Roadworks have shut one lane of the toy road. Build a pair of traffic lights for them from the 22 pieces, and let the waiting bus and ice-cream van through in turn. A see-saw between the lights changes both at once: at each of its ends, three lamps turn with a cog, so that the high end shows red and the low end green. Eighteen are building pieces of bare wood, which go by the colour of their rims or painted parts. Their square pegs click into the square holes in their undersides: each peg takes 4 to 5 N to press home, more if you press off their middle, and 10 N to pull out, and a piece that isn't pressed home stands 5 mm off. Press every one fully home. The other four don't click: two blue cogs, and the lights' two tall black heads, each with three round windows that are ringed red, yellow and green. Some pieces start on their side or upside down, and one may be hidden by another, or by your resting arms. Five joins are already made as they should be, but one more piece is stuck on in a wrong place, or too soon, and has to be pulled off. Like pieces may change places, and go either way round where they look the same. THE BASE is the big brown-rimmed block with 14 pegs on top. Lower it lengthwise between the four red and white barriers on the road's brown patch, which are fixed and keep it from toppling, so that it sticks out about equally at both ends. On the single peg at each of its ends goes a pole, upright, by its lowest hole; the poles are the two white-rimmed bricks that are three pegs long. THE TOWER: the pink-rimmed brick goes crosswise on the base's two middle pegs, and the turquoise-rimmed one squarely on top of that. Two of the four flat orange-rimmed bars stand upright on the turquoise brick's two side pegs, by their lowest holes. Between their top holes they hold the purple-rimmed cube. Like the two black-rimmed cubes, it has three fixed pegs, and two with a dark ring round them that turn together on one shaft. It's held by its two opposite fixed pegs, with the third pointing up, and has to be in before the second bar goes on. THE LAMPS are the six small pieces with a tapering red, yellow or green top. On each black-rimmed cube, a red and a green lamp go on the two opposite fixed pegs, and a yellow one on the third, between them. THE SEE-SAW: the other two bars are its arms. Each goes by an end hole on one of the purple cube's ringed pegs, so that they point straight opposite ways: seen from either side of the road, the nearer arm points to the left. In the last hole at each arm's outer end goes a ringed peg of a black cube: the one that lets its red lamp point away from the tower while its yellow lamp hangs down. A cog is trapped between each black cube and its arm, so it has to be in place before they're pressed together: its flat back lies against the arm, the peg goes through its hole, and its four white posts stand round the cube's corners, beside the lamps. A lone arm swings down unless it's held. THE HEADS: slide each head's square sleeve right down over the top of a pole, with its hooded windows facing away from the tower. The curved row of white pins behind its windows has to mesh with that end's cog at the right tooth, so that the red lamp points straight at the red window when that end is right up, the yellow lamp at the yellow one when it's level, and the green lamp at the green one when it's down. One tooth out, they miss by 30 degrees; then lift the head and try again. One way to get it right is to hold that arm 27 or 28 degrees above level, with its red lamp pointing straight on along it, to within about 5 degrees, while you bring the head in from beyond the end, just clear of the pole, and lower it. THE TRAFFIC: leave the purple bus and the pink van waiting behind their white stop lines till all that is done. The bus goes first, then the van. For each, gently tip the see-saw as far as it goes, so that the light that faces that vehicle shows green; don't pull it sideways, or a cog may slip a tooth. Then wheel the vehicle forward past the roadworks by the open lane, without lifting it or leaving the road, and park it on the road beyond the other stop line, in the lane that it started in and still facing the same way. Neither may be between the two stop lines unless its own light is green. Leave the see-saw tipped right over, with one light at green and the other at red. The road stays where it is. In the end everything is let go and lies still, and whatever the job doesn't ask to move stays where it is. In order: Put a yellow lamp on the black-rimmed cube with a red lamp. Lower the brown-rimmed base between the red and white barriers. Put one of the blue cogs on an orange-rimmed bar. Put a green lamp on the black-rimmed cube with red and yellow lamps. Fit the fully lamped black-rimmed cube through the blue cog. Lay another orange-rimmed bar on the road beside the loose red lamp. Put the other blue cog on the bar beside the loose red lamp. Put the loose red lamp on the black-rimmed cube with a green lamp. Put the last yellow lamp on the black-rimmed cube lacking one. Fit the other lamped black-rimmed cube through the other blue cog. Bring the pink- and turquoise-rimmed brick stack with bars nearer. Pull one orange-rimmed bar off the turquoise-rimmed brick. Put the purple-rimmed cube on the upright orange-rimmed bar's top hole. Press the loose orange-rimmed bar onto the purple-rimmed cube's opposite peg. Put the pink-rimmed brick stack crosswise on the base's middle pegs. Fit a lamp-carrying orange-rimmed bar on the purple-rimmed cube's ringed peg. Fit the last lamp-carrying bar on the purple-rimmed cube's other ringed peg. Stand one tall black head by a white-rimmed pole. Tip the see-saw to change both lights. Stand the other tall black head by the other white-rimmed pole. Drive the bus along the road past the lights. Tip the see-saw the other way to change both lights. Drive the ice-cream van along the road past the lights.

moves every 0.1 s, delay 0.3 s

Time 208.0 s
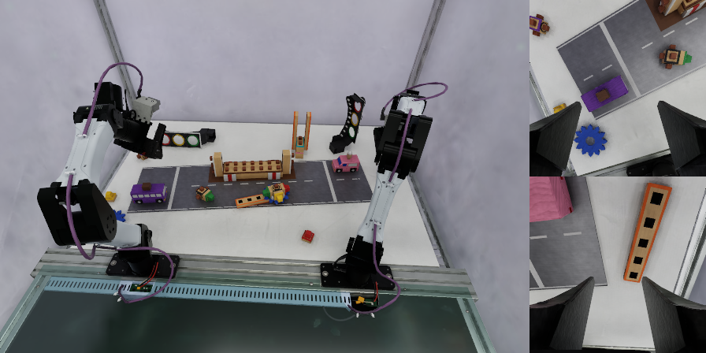C544 R606683455499595530600504491055 L413649439523570567591509459087

R515515501501509496500 L497499517504499492500
R513515502501508496500 L498500516504500493500
R511516502501507496500 L497501515504500494500
R511513502501506496500 L498502513503500494500
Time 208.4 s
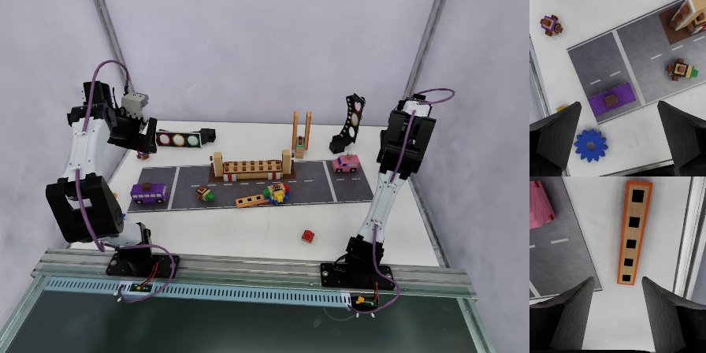C544 R610685454502595531598504482055 L407648443521567571594505467087

R511513502501505496500 L500503511502501494500
R510514502501505496500 L502503509502502495500
R509512502500505496500 L503504507502502495500
R507510501500504496500 L503503507502502495500
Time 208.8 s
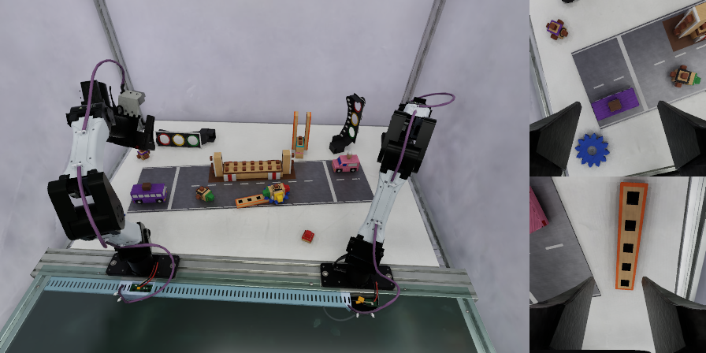C544 R611688454502595531598504480055 L406648445521565573595504469087

R507507502500504496500 L503504506501502495500
R507505501501504495500 L503503506501502495500
R507505501501504495500 L503503506501502495500
R507505501501504495500 L503503506501502495500
